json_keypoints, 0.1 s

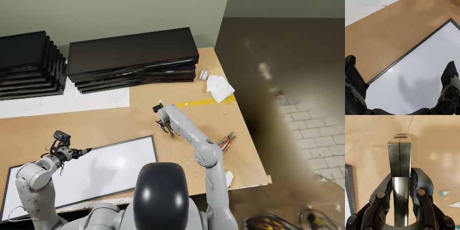R 556 10 59, 15 9 -98, 50 -87 0, 26. L 349 448 258, 75 -32 -58, -38 -92 2, 121. Camera 80 -44 1129, 46 1 -89, 2 -100 0
{"right": {"points": [537.4, -0.8, 176.9, 544.2, 30.2, 58.9, 567.3, -10.0, 58.8]}, "left": {"points": [259.3, 486.2, 327.8, 322.4, 382.9, 259.2, 376.0, 512.9, 257.0]}}

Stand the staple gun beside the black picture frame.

{"right": {"points": [539.6, 0.0, 172.6, 552.9, 18.9, 54.4, 562.9, 1.5, 54.5]}}
